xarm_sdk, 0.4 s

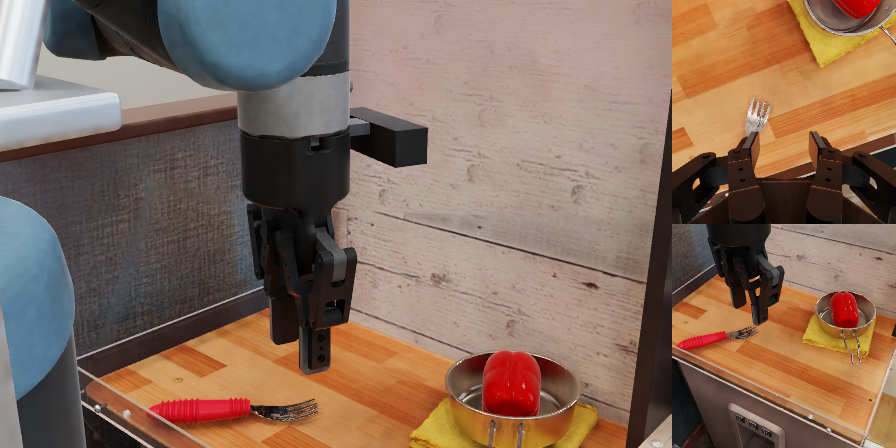R 268 58 89, 0 0 -100, -33 -94 0, 45. Camera -105 -339 354, 68 66 -31, 69 -72 0
arm.set_servo_cartesian([268.2, 57.5, 88.6, 179.8, -0.2, -19.1])
arm.set_gripper_position(448)

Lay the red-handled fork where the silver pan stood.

arm.set_servo_cartesian([238.3, 127.2, 67.9, 180.3, -0.1, -40.0])
arm.set_gripper_position(450)
